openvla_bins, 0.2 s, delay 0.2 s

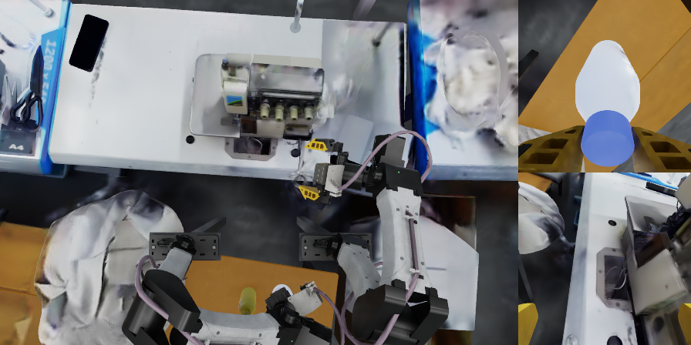R 116 -11 698, -89 -19 42, 11 -97 -21, 94. L 68 365 784, 8 25 96, 49 83 -26, 29. Camera 1166, -1 -7 -100

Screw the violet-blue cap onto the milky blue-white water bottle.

128 128 128 128 128 128 254 132 146 137 135 127 127 0
